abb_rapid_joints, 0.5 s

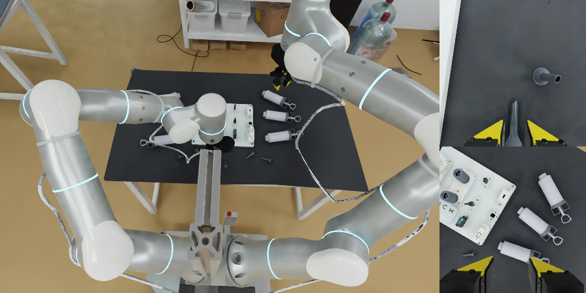R joints 49 -31 -22 97 -27 10 11, 608 -216 307, 0 0 -100, 50 -86 0, 33. L joints -17 -48 5 108 54 37 24, 415 43 33, 1 0 -100, -99 -12 0, 20. Camera -95 20 1034, 49 0 -87, 4 -100 3
T_ROB_R: MoveAbsJ [49.4,-30.5,-21.8,97.3,-27.4,9.8,10.8], vmax, fine, tool0;
T_ROB_R: g_MoveTo 33.1;
T_ROB_L: MoveAbsJ [-17.3,-48.2,4.9,108.3,53.5,36.7,24.4], vmax, fine, tool0;
T_ROB_L: g_MoveTo 20.3;

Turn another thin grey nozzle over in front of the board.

T_ROB_R: g_MoveTo 33.7;
T_ROB_L: MoveAbsJ [-16.5,-50.0,5.6,107.8,54.5,38.0,23.9], vmax, fine, tool0;
T_ROB_L: g_MoveTo 0.0;
